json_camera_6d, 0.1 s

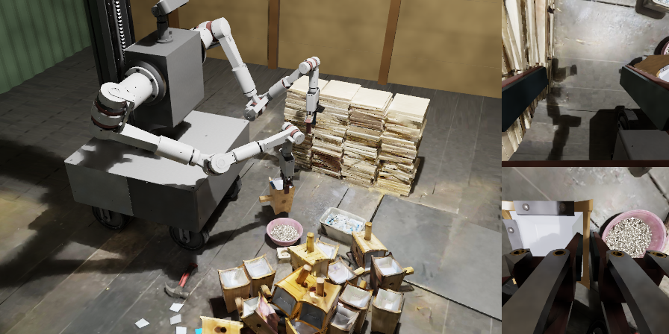R 149 96 2041, 3 77 64, 26 61 -75, 8. L 273 -172 2174, 3 83 55, -35 53 -78, 78. Camera 1412, 0 -83 -56
{"right": {"position": [0.149, 0.096, 2.041], "rotation": [0.965, -0.185, 0.184, 0.260, 0.608, -0.750], "gripper": 0.008}, "left": {"position": [0.273, -0.172, 2.174], "rotation": [0.937, 0.172, -0.305, -0.349, 0.525, -0.776], "gripper": 0.078}}

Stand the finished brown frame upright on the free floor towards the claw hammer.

{"right": {"position": [0.136, 0.078, 1.999], "rotation": [0.974, -0.174, 0.142, 0.220, 0.615, -0.757], "gripper": 0.000}, "left": {"position": [0.273, -0.172, 2.174], "rotation": [0.937, 0.171, -0.305, -0.349, 0.526, -0.776], "gripper": 0.078}}
